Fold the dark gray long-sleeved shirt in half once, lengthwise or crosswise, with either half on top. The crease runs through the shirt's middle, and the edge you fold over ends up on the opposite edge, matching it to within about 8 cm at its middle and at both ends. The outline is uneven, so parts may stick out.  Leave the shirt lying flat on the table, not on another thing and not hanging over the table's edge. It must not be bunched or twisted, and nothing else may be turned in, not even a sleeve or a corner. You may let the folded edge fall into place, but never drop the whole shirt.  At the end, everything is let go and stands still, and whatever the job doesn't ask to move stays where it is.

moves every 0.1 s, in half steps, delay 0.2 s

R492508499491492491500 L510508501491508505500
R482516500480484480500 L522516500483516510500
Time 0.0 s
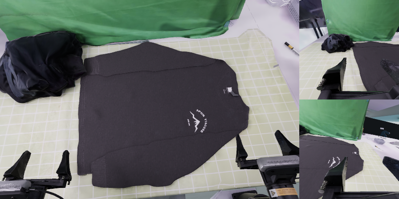C565 R570628283499523597598480505099 L425628270498522598600502501099

R476522500472478473493 L530522499476522516493
R476520500473476469493 L534520497474526518493
R476520498473474467492 L534518497474526520492
R476520498473472467495 L533518495476526520495
R476520496475472467494 L533516495476528520494
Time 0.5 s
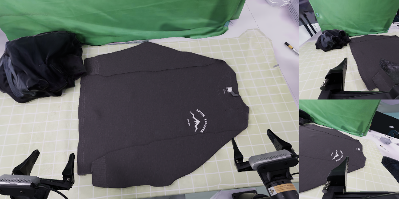C565 R566631282492537593593470520091 L429632270507534594599509489092

R476518496475470467500 L533516493478528518500
R478518494477470466495 L533516491478530518495
R478518494477470466500 L533516491478530518500
R478518494477468468494 L531516489478530520494
R479518492477468468500 L531516489480530518500
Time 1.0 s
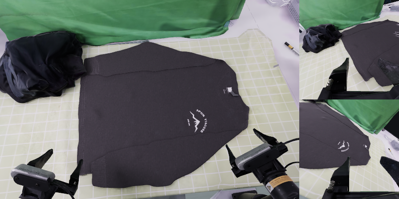C565 R560636281484557581577456546082 L436637268520552583592518466082

R479518492479466470494 L529516487480530518494
R477518490477466472500 L529516487480532518500
R477518488479464472495 L530514485480532518495
R479516488479466472500 L532514483480532516500
R481516488478466474494 L532514481481532514495
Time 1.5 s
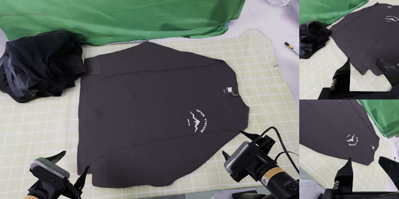C565 R556640278480572567552450569073 L441641266527566570580525445073

R481516488479466472500 L532514481481532512500
R479516486481462472495 L532514479481534512494
R479516484480464474500 L532512479481534514500
R483516486481462472495 L530512479481534514495
R483516484481462472500 L528512477483532514500
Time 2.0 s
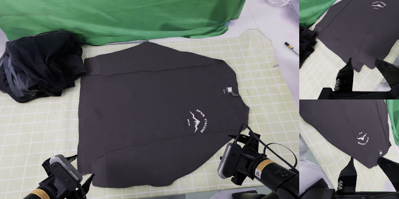C565 R552644276481584551526454585065 L447644262534578553563524426065

R483516484481462472494 L526512476483534514495
R483516484481462472500 L527512474483534512500
R485516485481462472495 L525512474483534514494
R487514485483460472500 L527512472483534512500
R488514483483460472495 L525512472483534512495
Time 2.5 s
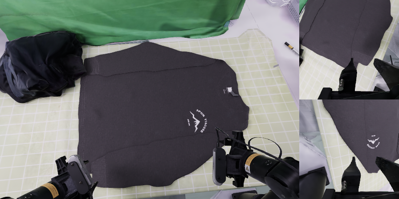C565 R549646273485592536498463593058 L451647258535586538544521413058

R490514483483460472500 L523512472483534512500
R490514483481460472494 L523510470483536512495
R492514481480460474500 L523510468481534512500
R495508487488472481500 L516506477487524509500
R497508488488476483500 L514504479487522507500
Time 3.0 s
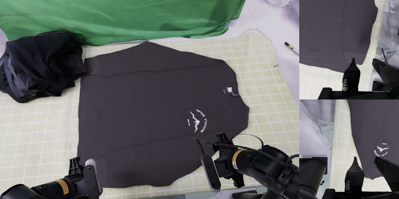C565 R546649269494598520465479591049 L456650252533593518518513403049

R495508489488476483500 L514504479487520505500
R495508489488474483500 L514504477487522507500
R497504492491482487500 L512502483489516505500
R499504492491482487493 L512502483491516505493
R499506490491482487493 L510504483489516505493
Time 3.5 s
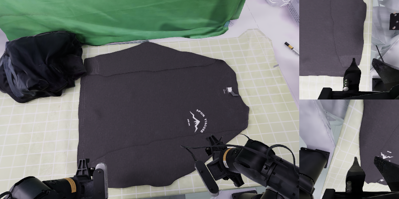C565 R545651267500599513450489586049 L458651250531595509506508400049

R499506490489478485500 L512504481489518505500
R499506490489480485500 L510504481489518505500
R501504494493486489500 L509500485492512503500
R502502496497492494500 L507500491494506501500
R504502498499496494500 L505498492
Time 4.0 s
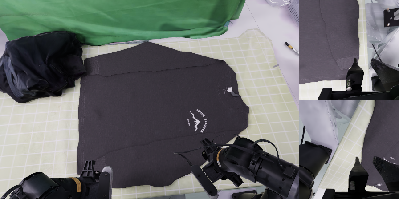C565 R544652265506600507440498580042 L459652247528596502496503400043

R504500498498496496500 L505498494
L505498494
R504500498 L505498494
L505498494
L505498494
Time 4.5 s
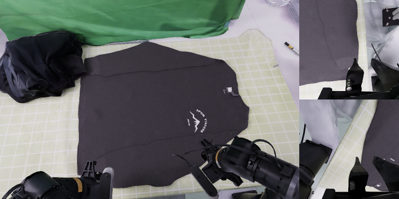C565 R544652265506600507439499579042 L459652247528596501494503400043

L505498494
L502498496
hold
hold
hold
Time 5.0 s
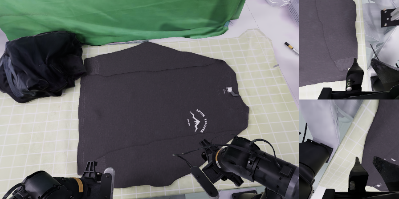C565 R544652265508600506438500579042 L460652247528596500494501400043

R499522508 L501522506
R501542514 L503542512
R501540514 L501540512
R501542514 L501542514
R501538514 L499540512
R501540512 L497540512
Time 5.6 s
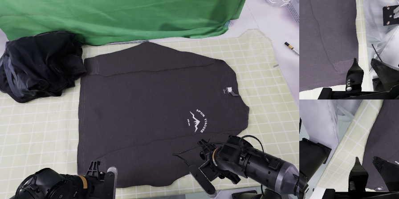C565 R544657266509599505437502578042 L460657247527596497492499400043

R501534512 L497534512
R501522508 L497524508
R502520504 L495520506
R502520502 L494520503
R502522500 L494524501
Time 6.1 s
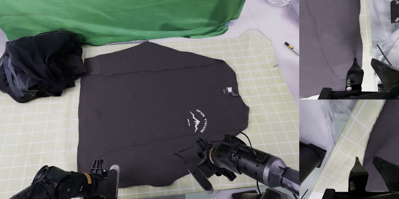C565 R545662268509599505437502578042 L461662249527596497492499400043

R502520500 L494522501
R502520500 L494522501
R502520500 L494520501
R502516500502502500460 L494516501502498500460
R502512500502502500460 L494512501502498500460
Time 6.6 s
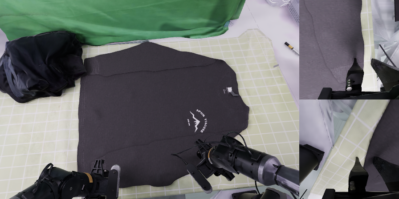C565 R545665268509599505436502577042 L461665249528596497492499400043

R507512495498502500473 L490512495500498502472
R509512491496502498491 L489514493498498504491
R509512491496502498492 L488514495500498504492
R509512491496500498492 L488512495500498504492
R509510491 L488512495500498504493
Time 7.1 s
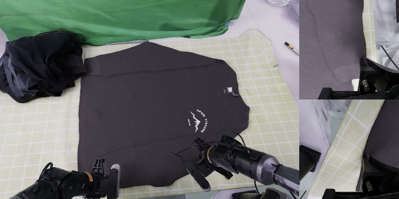C565 R544666270508599507437499578009 L462665250529596499493501400009

R507510491 L488512495
R507510491 L488512495
R507510491 L488512495
R507510491 L488512495
R507510493 L490510495
R507510493 L490510495
R507510491 L490510495
R507510491 L490510495
R507510493 L490510495
R507510493 L490510495
R507510491 L490510495
R507510491 L490510495
R507510491 L490510495
R507510493 L490510495
R507492493495500508506 L490486497502498500506
R507474495494500518500 L490462499504498496500
R505460494496502526500 L490444501507498495500
R507452495497504528500 L492432501507496493500
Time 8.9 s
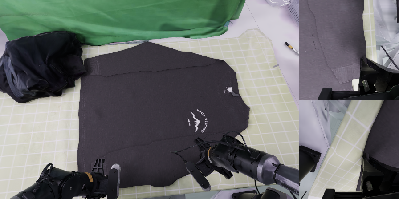C565 R544664270504600506438498578009 L461664250530595500493503400009

R507448493497510530500 L494426503509496491500
R505446492499512530500 L493422505511494491500
R503440492499518532500 L493414509513492489500
R501432492501522532500 L495406512515490489500
R502412496503528532500 L496390516519488490500
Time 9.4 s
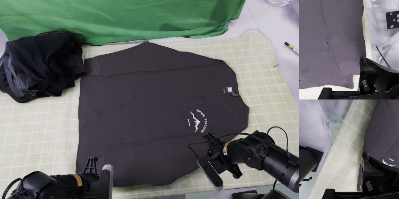C565 R544655270486599507443486581009 L461652251535593507495510401009

R504396500507530531500 L498378520521488492500
R505380511511532527500 L502366524523486494500
R508374517514534523500 L503362528523486494500
R512370525518538520500 L507360537525486494500
R513370531522542518500 L508360545525486492500
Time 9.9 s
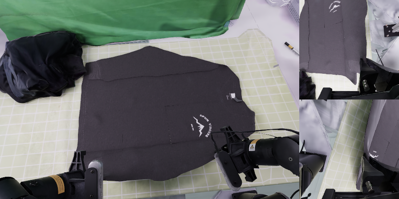C565 R545638271469594514460473588009 L461630255539589521501523403009

R514374546524544518500 L511364557525486492500
R517378558525544516500 L512370567525488490500
R517392578519540516500 L512388588521490494500
R515404590513536513500 L510398603521490494500
R514432590505528513500 L508424603514490497500
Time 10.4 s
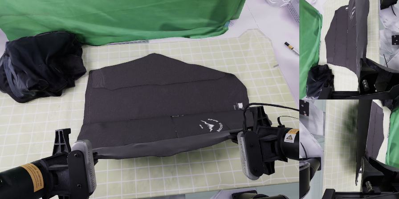C565 R548611281466586538489456589009 L464602268540582540511540409009

R508452585501522510500 L507444593510492499500
R506462581501518510500 L506458587508492501500
R503470557503512508500 L502470558506496499500
R502476558503512508500 L502480558502496498500
R501476568503512508500 L501482568502494498500
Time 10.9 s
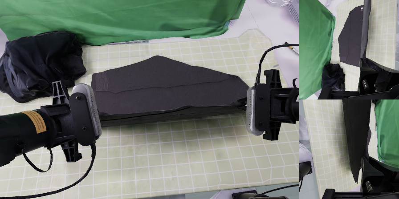C565 R550604298468586540503458591009 L466593288537580547514545412009

R502476585503514508500 L502484585502494498500
R500476564505512509500 L502486560
R498480566505512509500 L500490562
R497482574503512508500 L497494570502496496500
R498484588501512510500 L498496584502496496500
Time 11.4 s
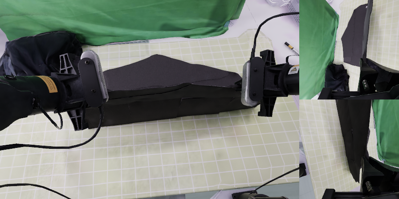C565 R551604309469587538506462592009 L467592301535580548516545412009

R497484568503512510500 L498494562
R496490566501512508500 L496498564
R493496572499512508500 L493502572504496496500
R492502584497512508500 L492506588504496498500
R492496562499512508500 L492500566504496498500
